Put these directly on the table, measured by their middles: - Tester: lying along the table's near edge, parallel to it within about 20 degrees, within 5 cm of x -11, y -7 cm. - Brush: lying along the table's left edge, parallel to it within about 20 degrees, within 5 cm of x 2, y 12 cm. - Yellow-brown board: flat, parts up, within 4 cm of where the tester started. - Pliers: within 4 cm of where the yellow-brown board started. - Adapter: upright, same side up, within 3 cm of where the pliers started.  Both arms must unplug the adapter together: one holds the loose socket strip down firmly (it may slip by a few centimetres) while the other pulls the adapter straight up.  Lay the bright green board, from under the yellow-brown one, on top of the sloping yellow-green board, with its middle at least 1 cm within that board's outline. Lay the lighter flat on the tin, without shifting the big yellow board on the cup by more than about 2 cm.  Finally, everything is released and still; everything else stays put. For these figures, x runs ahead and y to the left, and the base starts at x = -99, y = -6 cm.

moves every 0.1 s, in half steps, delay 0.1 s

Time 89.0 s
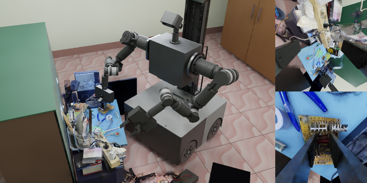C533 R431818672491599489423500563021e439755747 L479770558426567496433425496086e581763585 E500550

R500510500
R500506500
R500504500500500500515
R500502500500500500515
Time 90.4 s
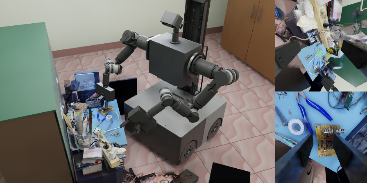C533 R434809663489599488428500569041e439756735 L479770558426567496433425496086e581763585 E500550

R546502387496522504500e546520379
R550500383496522504500
R546500384496522504500
R546500387496522504500
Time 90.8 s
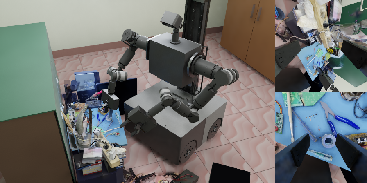C533 R443809639483598489442499581050e447759710 L479770558426567496433425496086e581763585 E500550

R538498410496518504500
R530498428496514504500
R520500449499510501500
R514500466499504501500
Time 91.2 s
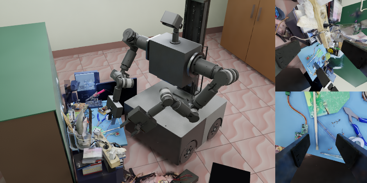C533 R451809621479597489453500588050e454755693 L479770558426567496433425496086e581763585 E500550

R506500486
hold
hold
hold
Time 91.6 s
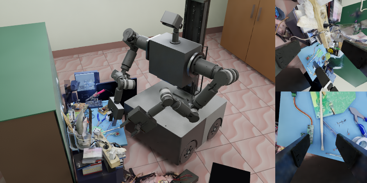C533 R452809618479597489454500589050e456754690 L479770558426567496433425496086e581763585 E500550

R499522499500498500475
R497546494500494500475
R499550496500494500492
R499548499
